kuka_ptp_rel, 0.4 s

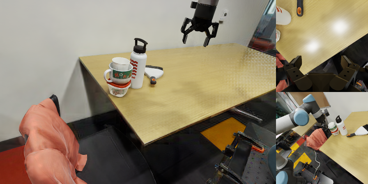R joints -217 -80 94 -104 -90 17, 526 -222 336, 0 1 -100, -81 -59 0, 85. Camera 254 526 530, 49 -68 -54, -75 -64 13

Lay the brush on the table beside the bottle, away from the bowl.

PTP_REL {A1 0.02, A2 0.03, A3 -0.05, A4 0.02, A5 0.00, A6 0.02}
GRIP(84.8)
